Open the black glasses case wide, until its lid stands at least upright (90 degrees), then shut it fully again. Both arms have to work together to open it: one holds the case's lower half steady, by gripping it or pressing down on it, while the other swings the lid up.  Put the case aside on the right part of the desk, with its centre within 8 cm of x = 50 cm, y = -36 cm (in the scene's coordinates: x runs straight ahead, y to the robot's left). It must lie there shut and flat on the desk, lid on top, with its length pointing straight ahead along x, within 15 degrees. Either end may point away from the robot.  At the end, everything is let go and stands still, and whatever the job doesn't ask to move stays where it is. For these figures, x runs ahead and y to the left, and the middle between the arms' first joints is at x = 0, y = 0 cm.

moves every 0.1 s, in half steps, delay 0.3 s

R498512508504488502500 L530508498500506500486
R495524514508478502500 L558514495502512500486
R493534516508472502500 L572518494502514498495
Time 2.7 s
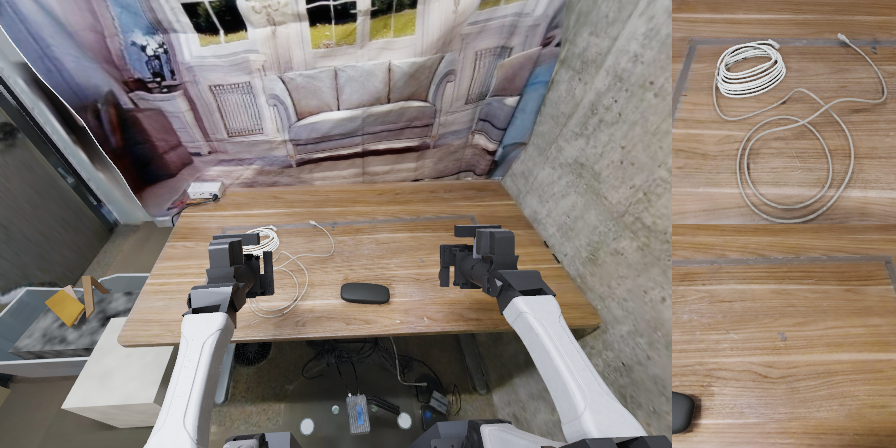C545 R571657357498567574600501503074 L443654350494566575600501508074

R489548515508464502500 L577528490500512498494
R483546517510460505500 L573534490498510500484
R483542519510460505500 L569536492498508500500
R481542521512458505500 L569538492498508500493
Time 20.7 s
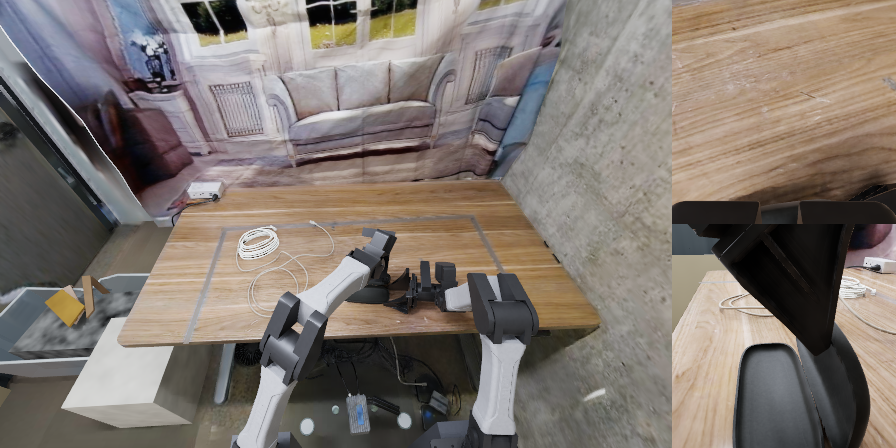C545 R532707371402512515515500599054 L526690380522575562596494474000

R502508498 L501502510504498500500
R502510498 L504502500502500502500
R502508498 L504500496
R502508498 L504498498
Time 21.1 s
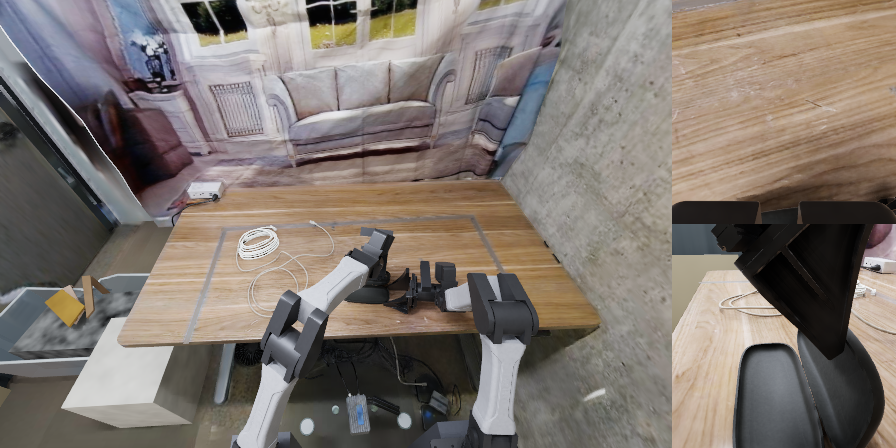C545 R532707371402512515515500599054 L525692383522574564597493475000

R502510498
R502510498
R502510498
R502508498
R502508498
R502508498
R502508498
R502510498
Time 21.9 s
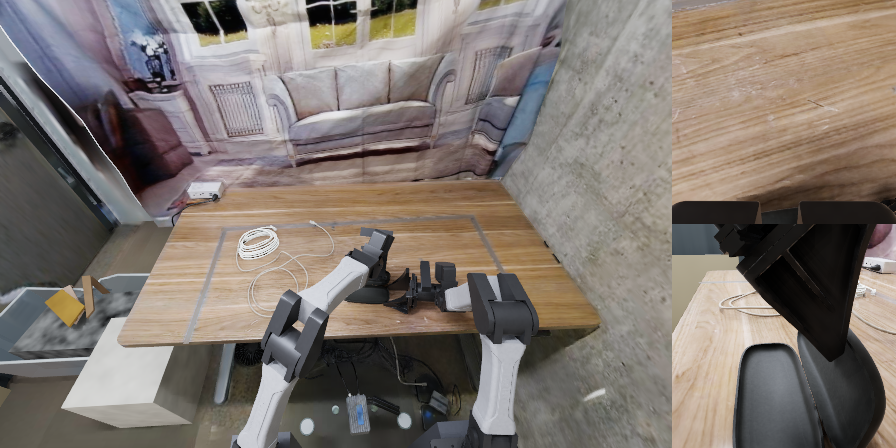C545 R532707371402512515515500599054 L525692383521574564597493476000

R502508498 L504498498
R502508498 L504500498
R502508498
R502510498
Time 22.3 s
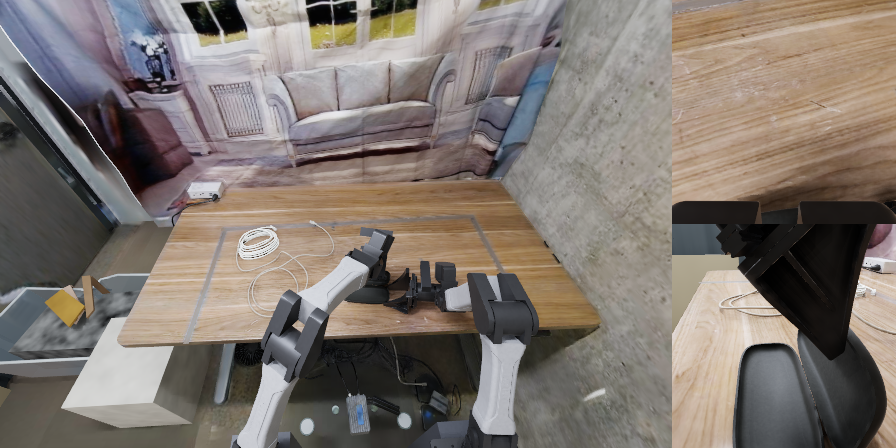C545 R532707371402512515515500599054 L525692383520574564597494476000

R502508498
R502508498
R502508498 L495484490494500504500
R502510498 L491468481490502505500
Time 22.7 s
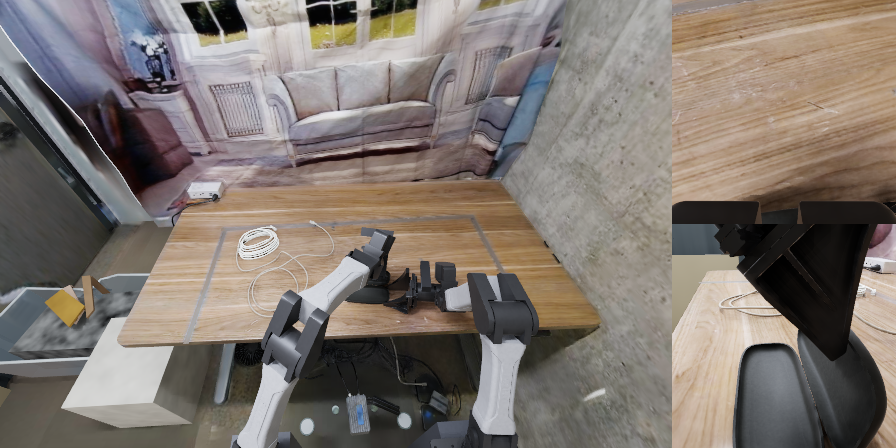C545 R532707371402512515515500599054 L525692383520574565597494476000

R502508498 L486452493492500506500
R502508498 L482448505494496502500
R502510498 L478472529494494502500
R502508498 L475498547492492504500
R502510498 L470540560492490506500
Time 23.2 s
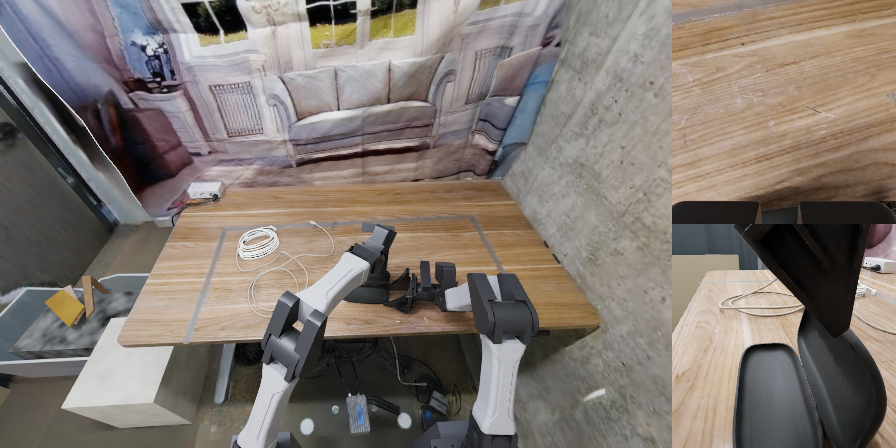C545 R532707371402512515515500599054 L526686383520574564597494476000

R502508498 L464570560490488505500
R502508498 L468570536490492505500
R502510498 L475572519488494507500
R502510498 L482568507488496507500
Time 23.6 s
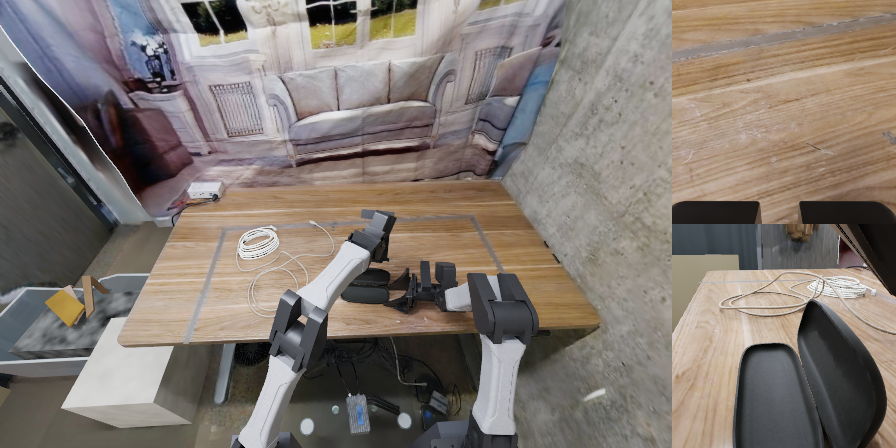C545 R532707371402512515515500599054 L526682393520571567598493479000

R502508498 L489542477481500511500
R502508498 L491522447473504514500
R502510498 L488498429471506516500
R502508498 L487488419469506518500
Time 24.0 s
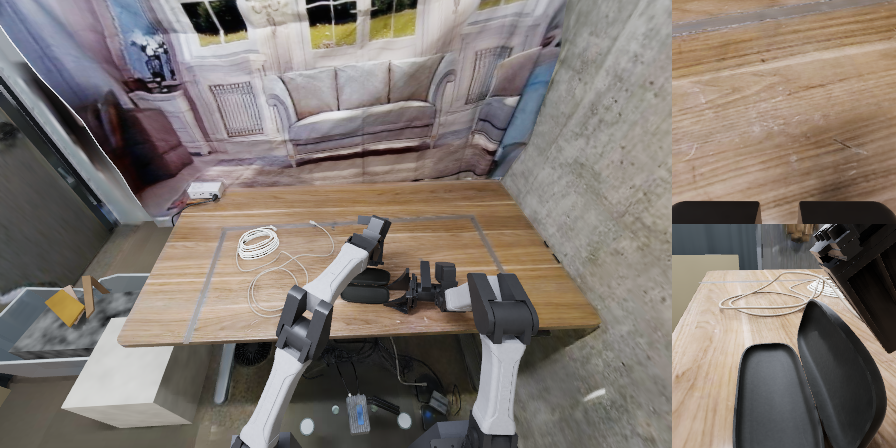C545 R532707371402512515515500599054 L523693396516575564598495482000

R502508498 L487496411467508520500
R502508498 L485500407467508520500
R502508498 L479524409465508522500
R502510498 L473538412465506522500
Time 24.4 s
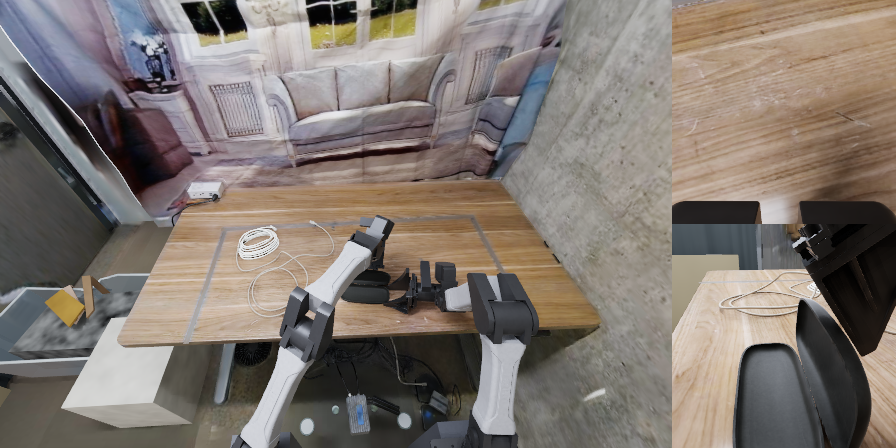C545 R532707371402512515515500599054 L522694391512581557598499481000

R502508498 L472538424469504520500
R502508498 L476540433471504518500
R502508498 L477536441475504515500
R502508498 L483530453481502511500
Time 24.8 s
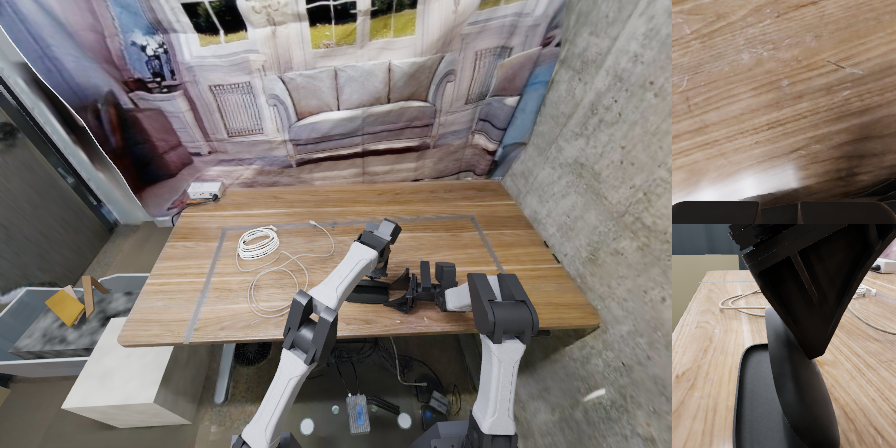C545 R532707371402512515515500599054 L523693380508588547597504477000

R502508498 L488532463485502509500
R502508498 L493522476490502505500
R502510498 L497512484494502502500
R502508498 L497518482492502502500
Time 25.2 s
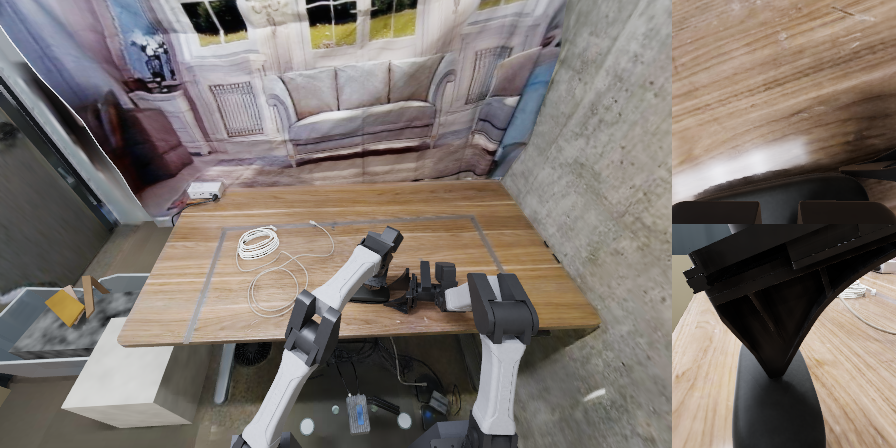C545 R532707371402512515515500599054 L520699373502593537596508474000

R502508498 L497524482492502504500
R502508498 L497524482492502504500
R502508498 L497528482492502504500
R502508498 L497534482490502501500
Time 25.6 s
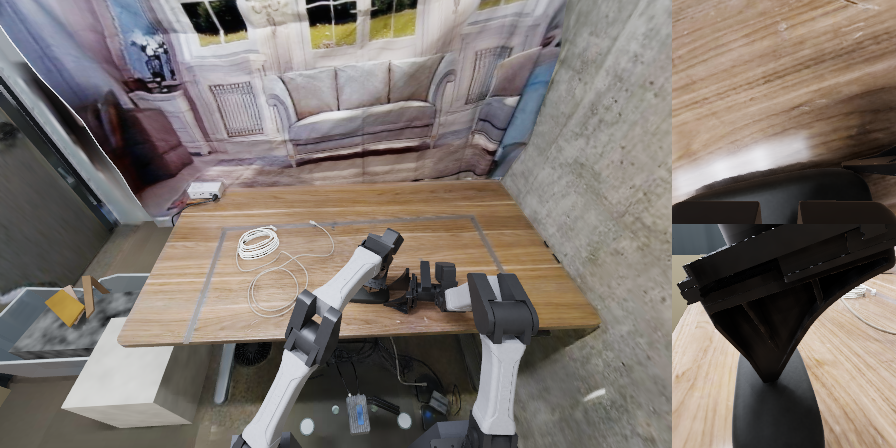C545 R532707371402512515515500599054 L520700372501593537596509474000

R502508498 L497534482490502501500
R502508498 L497532482490502501500
R502508498 L497532482490502503500
R502508498 L497532482490502503500
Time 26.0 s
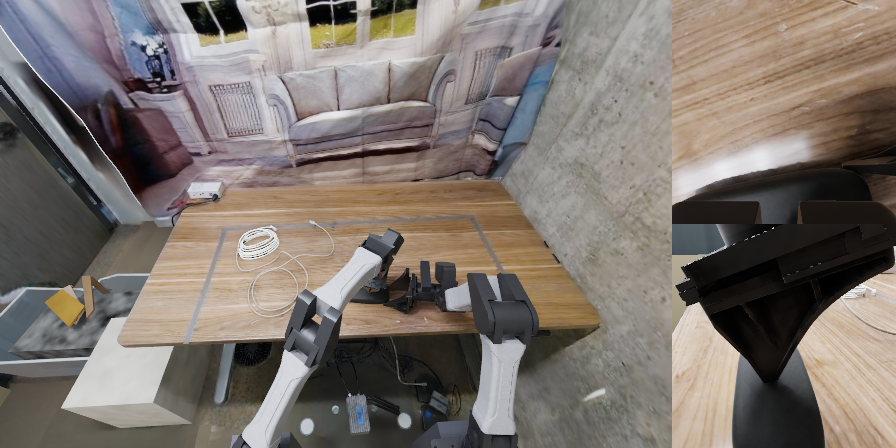C545 R532707371402512515515500599054 L520700372501593537596509474000

R502508498 L497532482490502503500
R502508498 L497532482490502503500
R502508498 L497532482490502503500
R502508498 L497532482490502503500
R502504498498500500490 L497502482500492496500
R500500500 L495472484511484491500
R500500500500500500490 L495468486511482491500
L495438490517478487500
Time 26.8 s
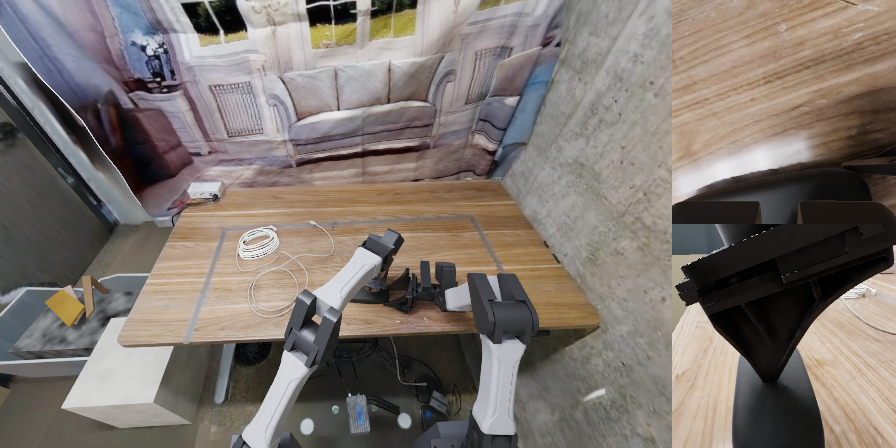C545 R532707371402512515515500599054 L520700372501593538596509474000

L500408502529474482500
L500404506529476482500
R502456502506500500490 L499384510537478480500
R502412506510502503490 L495380514541478482500
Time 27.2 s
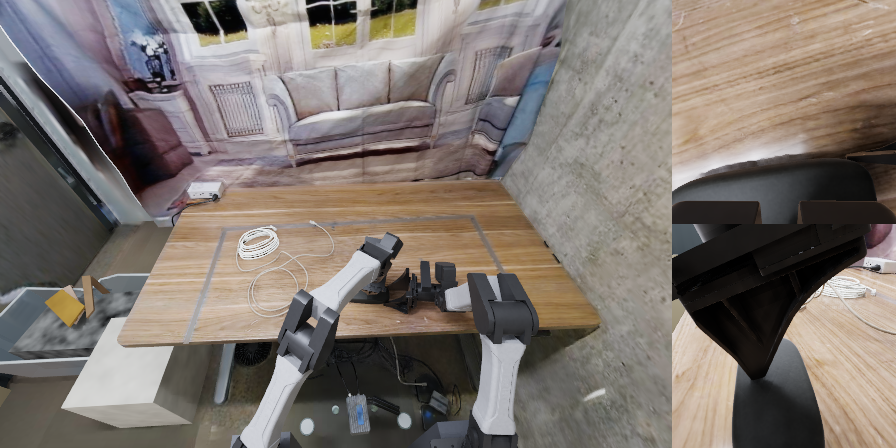C545 R532707371402512515515500599054 L519699370500592540598508480000

R511394511510508501490 L476390495539482488514
R519376521516512501490 L463392486537486490509
R530372530528516502490 L449406475533490492526
R538380532532520504490 L440414470530492494512
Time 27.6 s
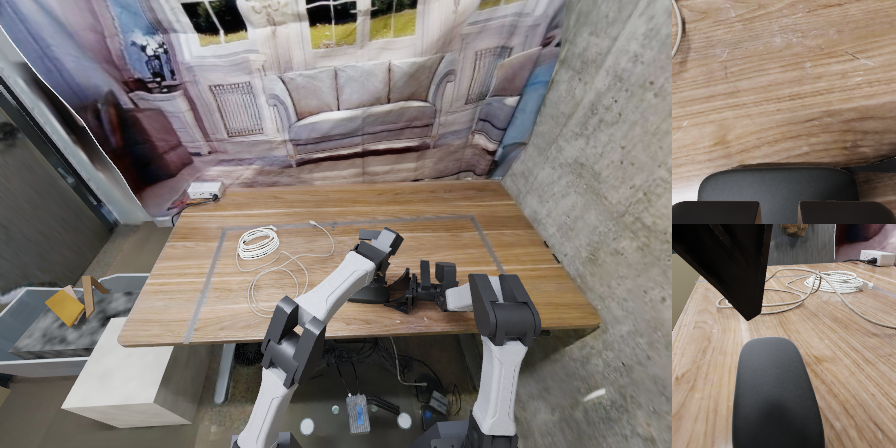C545 R533707371403515518518504598054 L518685370502583555600503491000

R540394528532520504490 L443428473526494494512
R540406530534520504490 L440440468522494495520
R538406532538520504490 L434450464518496497524
R538404532540520502490 L426456456516498499513
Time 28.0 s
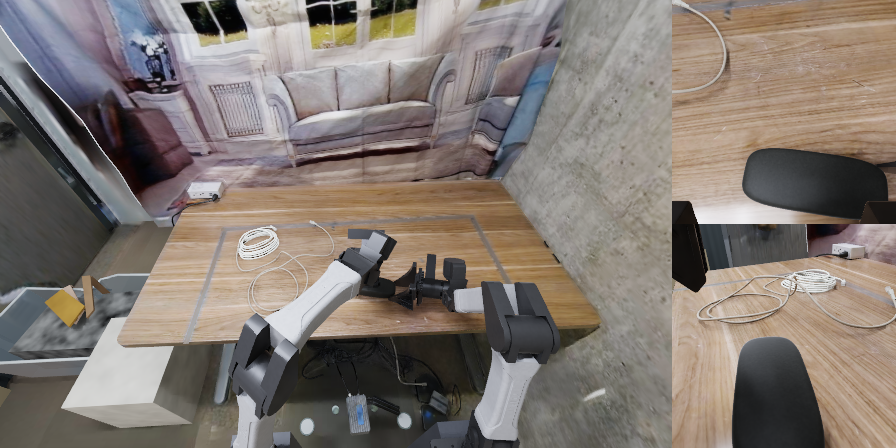C545 R536699371406519527529507596054 L512674365502575566600502495030

R528404532542512502490 L442464469512498499500
R528400534544512501490 L438468470512498499525
R530402534544514501490 L434476466510498499525
R538404530542518500490 L421484451506498500514
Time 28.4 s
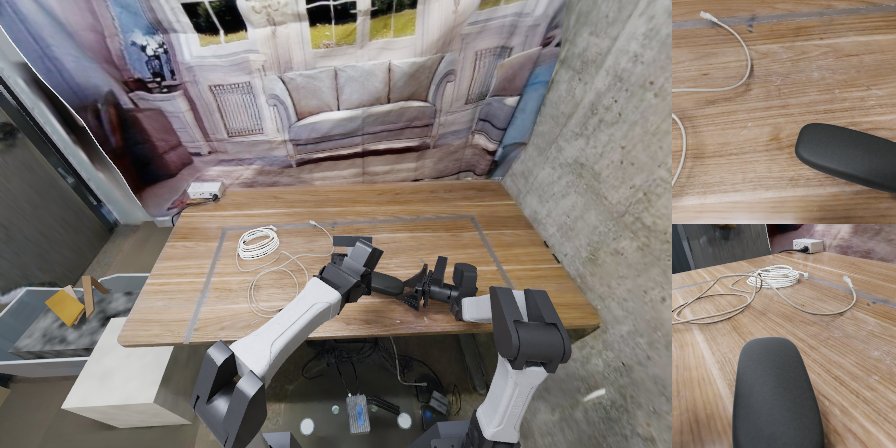C545 R543699372412521543546510588054 L503667357502569572600501496050

R530404530542512500490 L436484462
R540402532542518498490 L463482480
R548400533544524497490 L484492491
R560400532542532496490 L492502494
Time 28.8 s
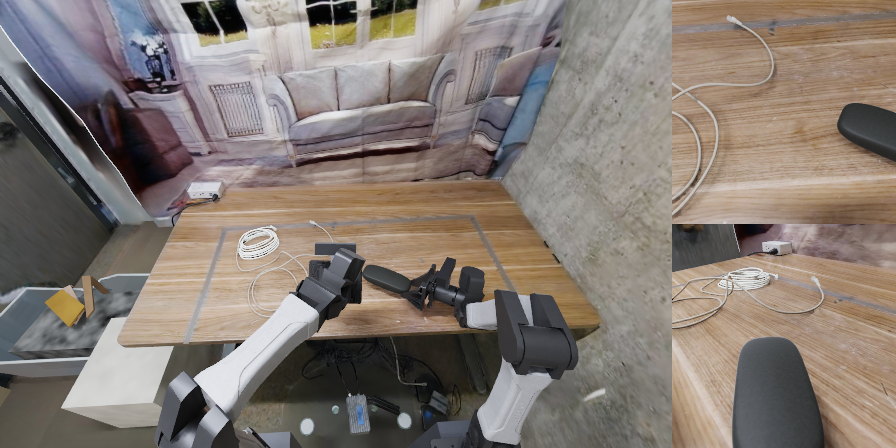C545 R549698373419521554557510582054 L493664351501566575600501498074

R568398536542538494490 L492504494
R570398540544538495490 L492504494
R570396540545540493490 L492504494
R572396540545540493490 L492504494
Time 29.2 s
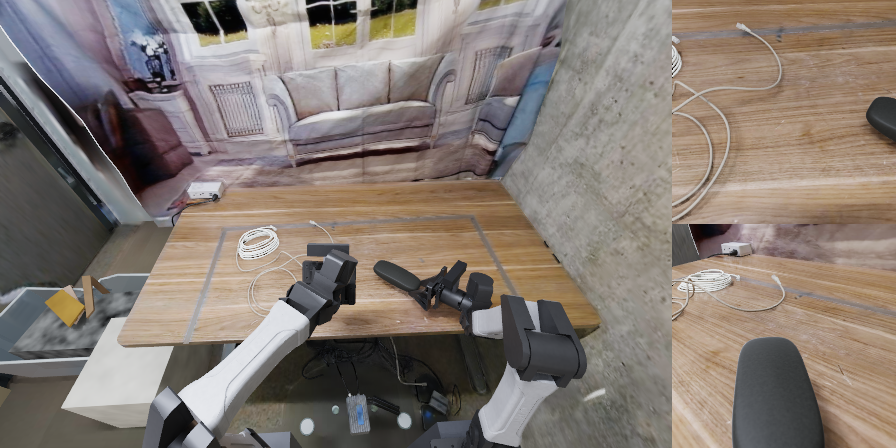C545 R556698374430522568571509570054 L491662350501565576600501498074

R574396540543540492490 L492502494
R574394542545540491490 L492502494
R576394540543540490490 L492500496
R576412538539540490490 L492498496
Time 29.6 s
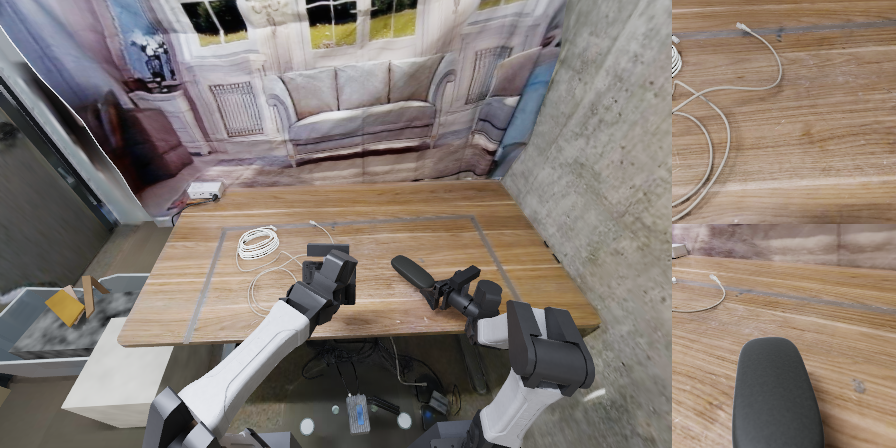C545 R566698375447524581584508553054 L491662350501565576600501498074

R576428538535542490490 L492498496
R578428539535542490490 L492498496
R580428539533542490490 L492498496
R577418547537536490490 L492498496
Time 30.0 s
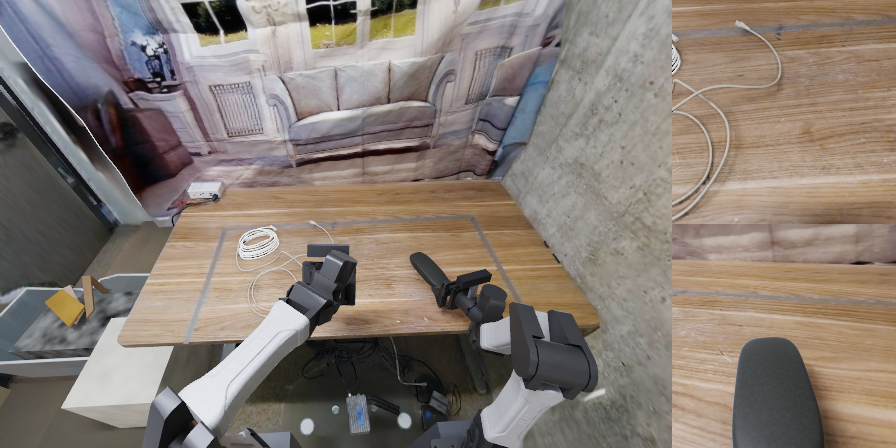C545 R578699377472525593596506528054 L491663350501565576600501498074

R577404557543532488490 L494498496
R561410556543520486490 L496496496
R545410555545512487490
R527420546541504488490
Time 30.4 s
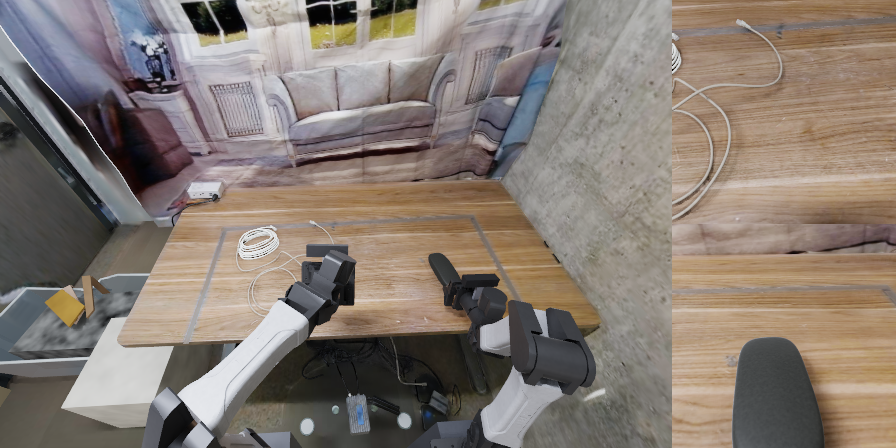C545 R589703378495528596600503504054 L490663350501565576600501498074

R516426539539498490490
R508430533535496490490
R506434530533494490490 L498504498
R504438526529494492490
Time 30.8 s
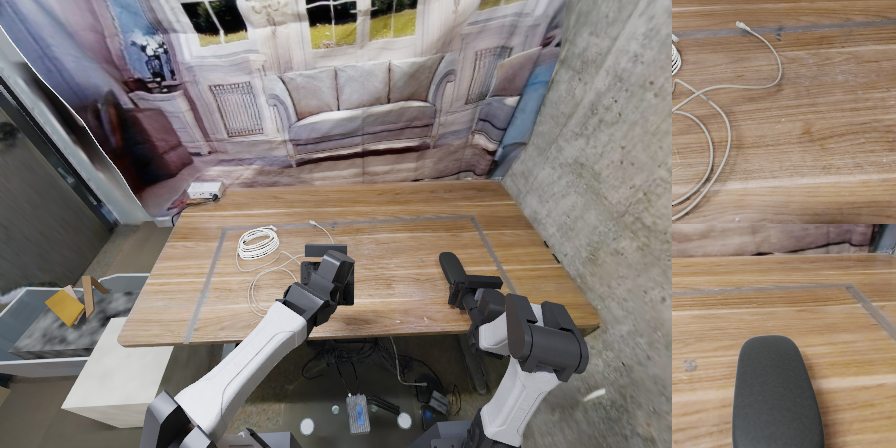C545 R595705380505526596600501494054 L490662349502565576600500498074

R503442524529492492490
R501446522527492492490
R501452522525492491490
R501456520523492491490
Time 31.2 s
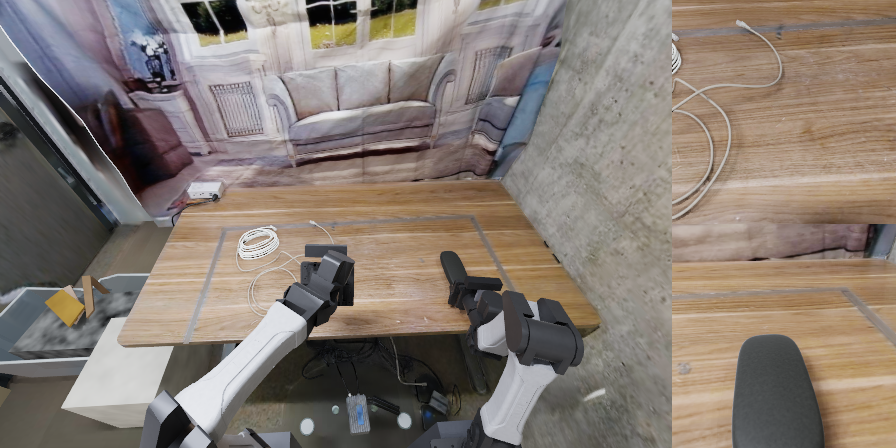C545 R596706381506523597600501493054 L490663349502565576600500498074

R499454520522492493490
R499454518520492493490
R499452518518492493490
R499452518518492493490
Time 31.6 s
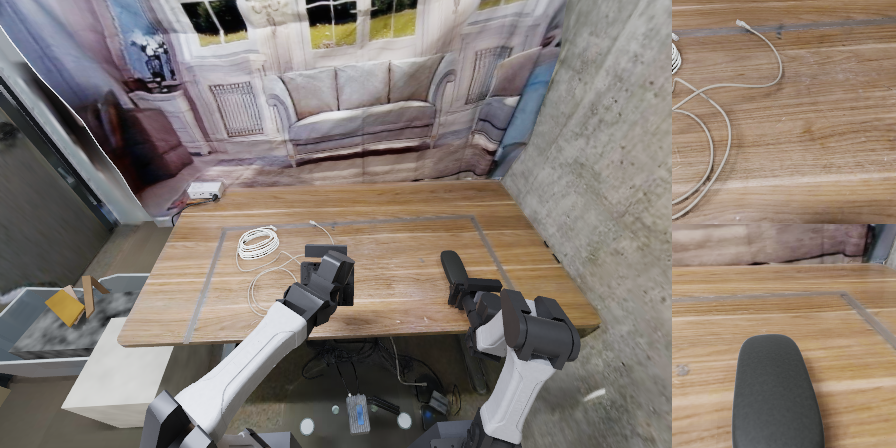C545 R596706381507521598600501493054 L490663349502565576600500498074

R499452518518492493490
R499452518518492493490
R499452518518492493490
R499452518518492493490
R499454518518492493490
R499454518518492493490
R495454518516492493490
R493454518516492493490
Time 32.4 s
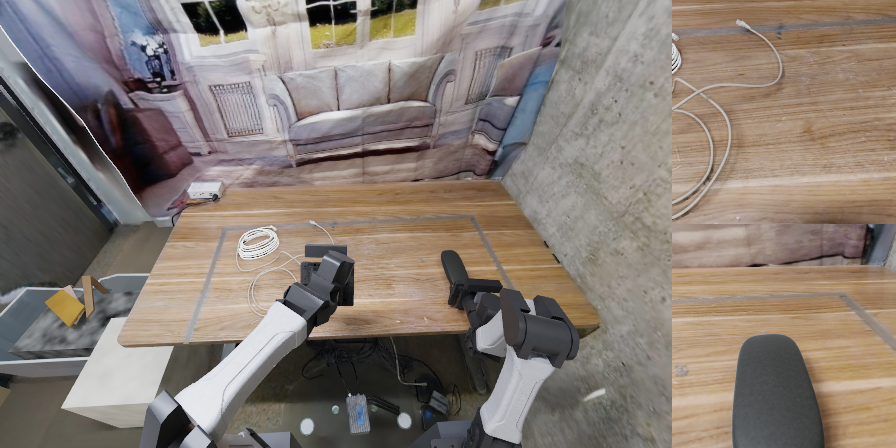C545 R596706381507520598600500493054 L490663349502565576600500498074

R493454518516492493490
R493456518516492493490
R495454518516492493490
R493454518516492495490
R495456518516492495490
R495456518516494495490
R495456518516494493490
R495454518516494493490
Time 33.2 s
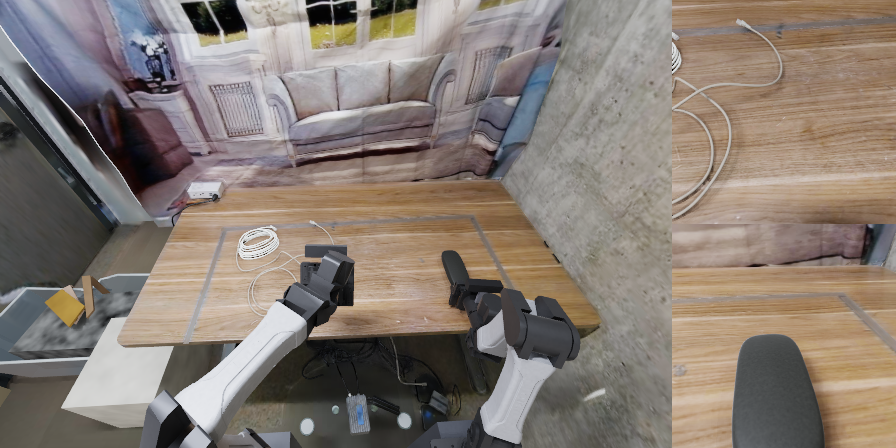C545 R597706381507520598600500493054 L490663349502565576600500498074

R495456518516494495490
R495456518516494495490
R495456518516494493490
R495454518516494493490
R495456518516494495490
R495462518516494495490
R495468518516494493490
R495470518516494493490
R495474518516494495490
R495474516514494495490
R493474516514494495490
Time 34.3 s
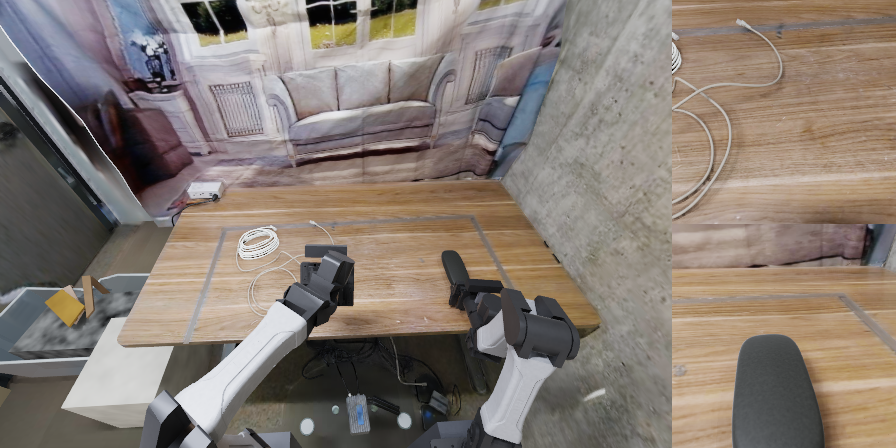C545 R597706381507519598600500493054 L490663349502565576600500498074

R493474516512494495521
R493472516512494495521
R493472514510494497517
R493476514510494497500
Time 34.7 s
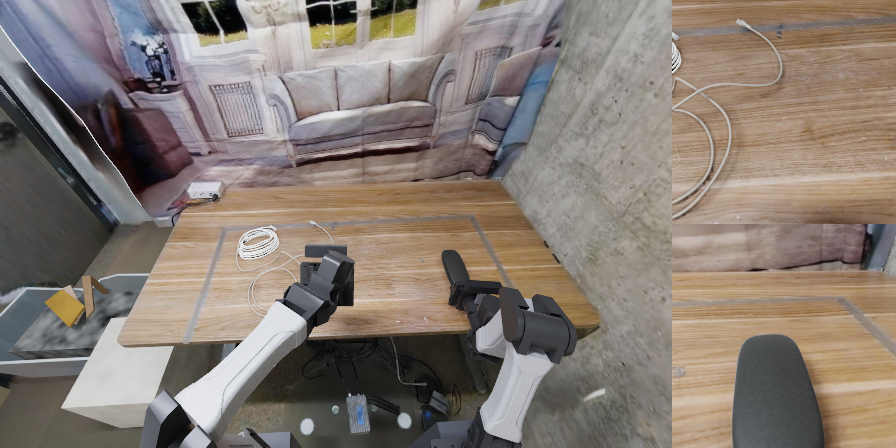C545 R597707381507517598600500493054 L490663349502565576600500498074

R493478514508494496500
R493478514508494496500
R493480512508494496500
R494476502498496498500
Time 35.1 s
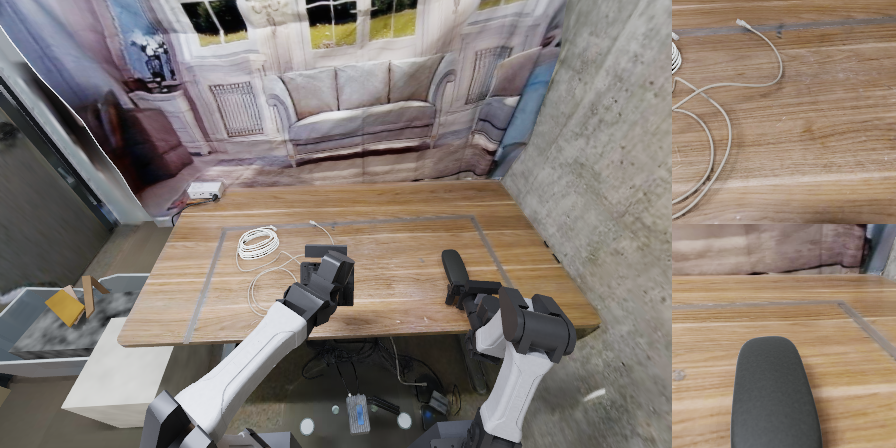C545 R597706382507516598600500493074 L490663349502565576600500498074

R495474490488498501500
R494464474480498503500
R494460462476498503500
R495466446470498504500
R494478434462498504500
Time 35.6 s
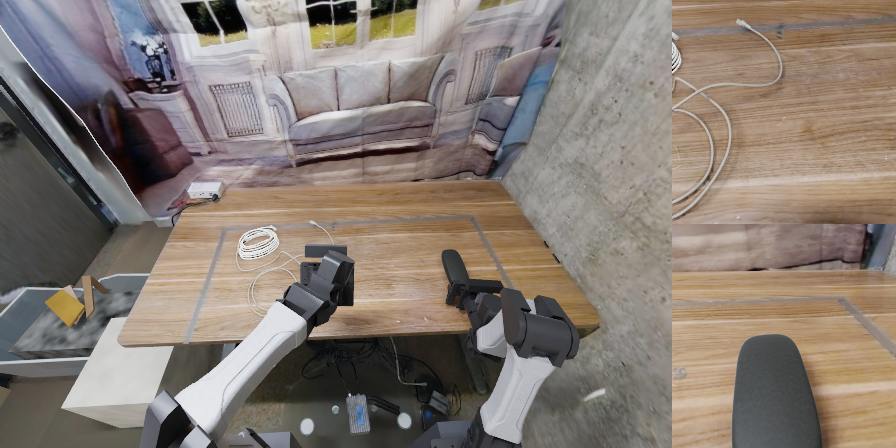C545 R597704381507519598600500493074 L490663349502565576600500498074

R488470421456498505500
R485458413456496505500
R483442411458496504500
R485428413460494504500
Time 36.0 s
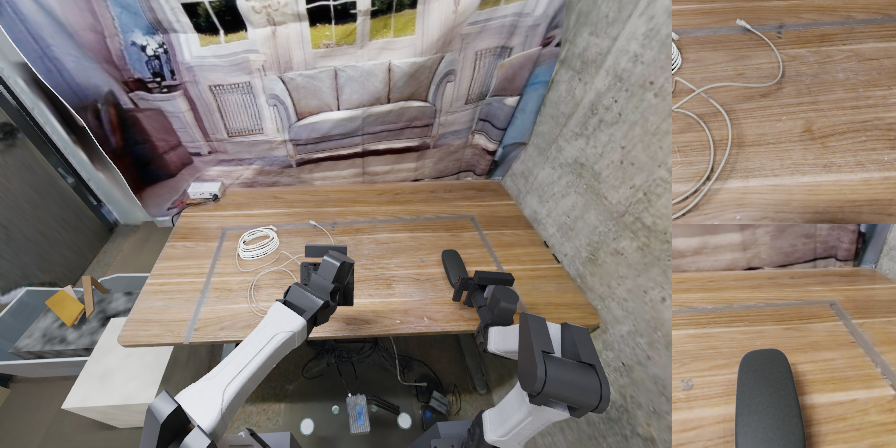C545 R598694375508527596600500491074 L490663349502565576600500498074

R484458435468494504500
R485492455474494504500
R484526469478492505500
R485528477482492505500
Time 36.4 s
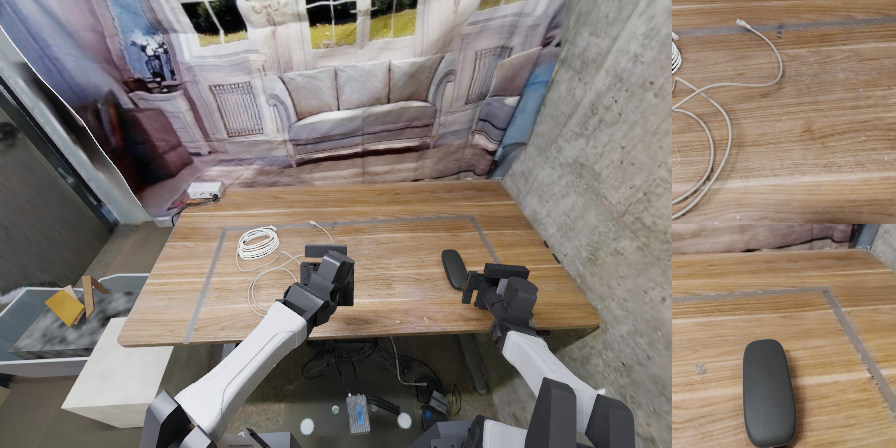C545 R597682365509538592600500490074 L490663349502565576600500498074

R489508489492494502500
R490498497498494500500
R490492501500494500500
R490492501500494500500
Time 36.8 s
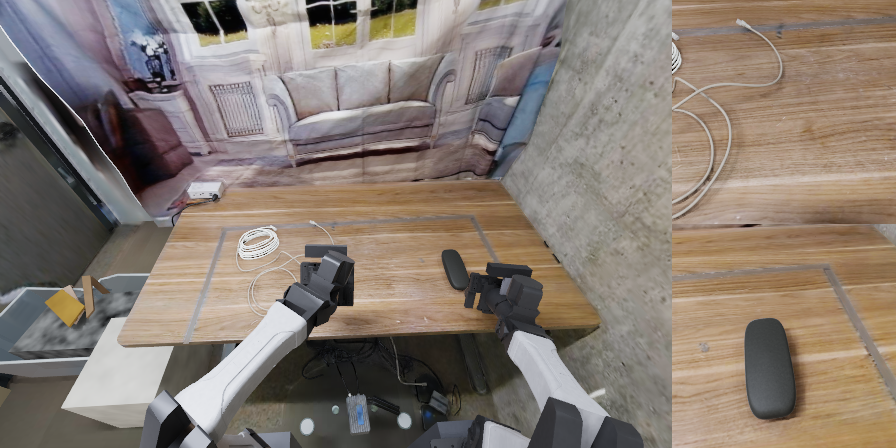C545 R597682360508548587600501490074 L490663349502565576600500498074

R492490502502494500500
R492490502502494500500
R492490504502494498500
R490490503502494498500
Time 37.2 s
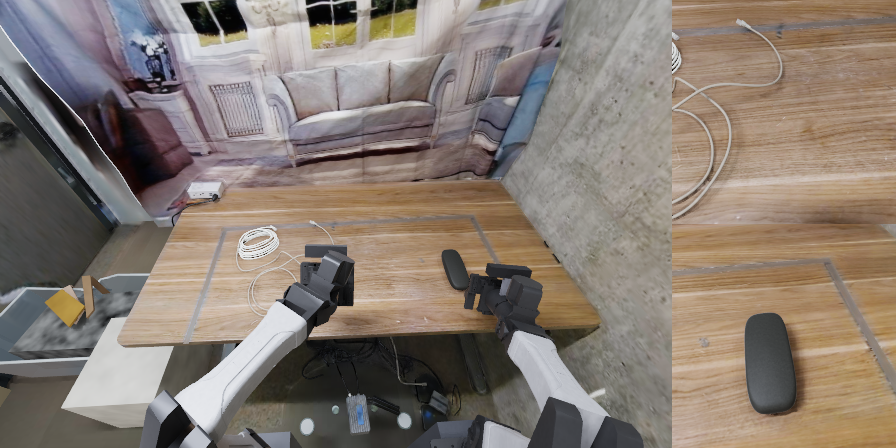C545 R596682359508549587599501490074 L490663349502565576600500498074

R492490504502494498500
R492488504502494498500
R494488502502494500500
R494490502502494498500
R492490504502494498500
R492488504502494498500
R492488504502494500500
R492488504502494500500
R492488504502494500500
R492488504502494498500
R492488504502494498500
R492488504502494500500
R492488504502494500500
R492488504502494500500
R492488504502494498500
R492488504502494498500
R492488504502494498500
R494486504504494500500
R494486504504494500500
R494486506504494500500
R494488506504494498500
R494486506504496498500
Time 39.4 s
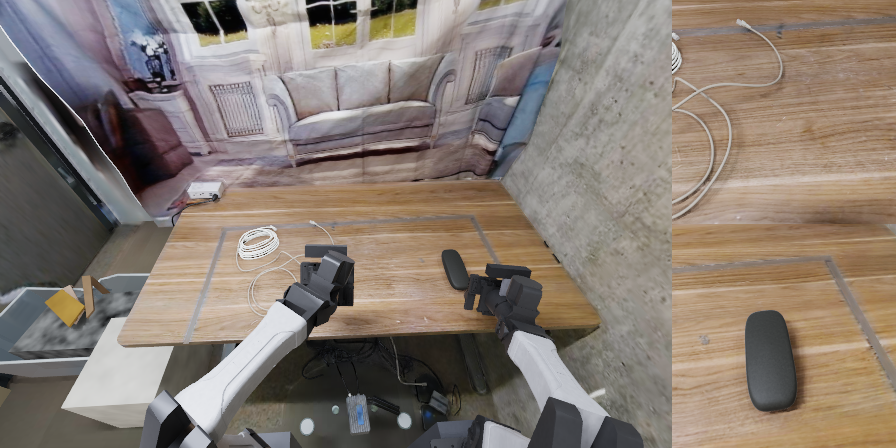C545 R596683359508550586600501490074 L490663349502565576600500498074

R494486504504496498500
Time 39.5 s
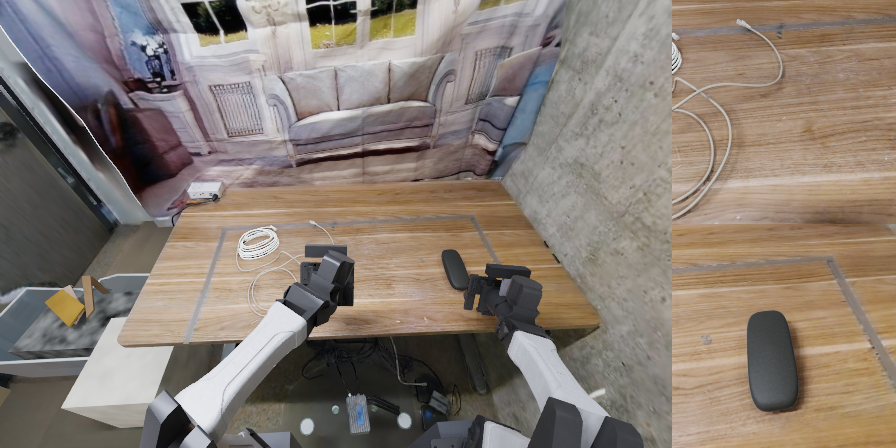C545 R596683359507550586600501491074 L490663349502565576600500498074

done
